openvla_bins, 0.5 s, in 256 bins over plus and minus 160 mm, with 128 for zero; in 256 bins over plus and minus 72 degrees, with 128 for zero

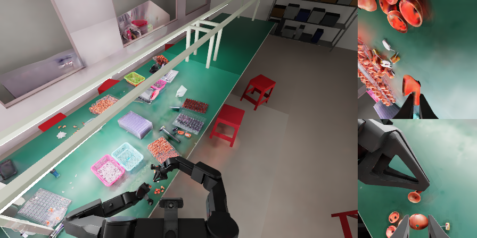R -169 431 1140, -65 73 20, -25 -46 85, 17. L -223 476 1152, 26 -7 96, -67 71 23, 5. Camera 1215, 1 -66 -75

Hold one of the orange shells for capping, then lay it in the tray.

127 130 128 128 128 128 33 129 127 128 128 128 128 0
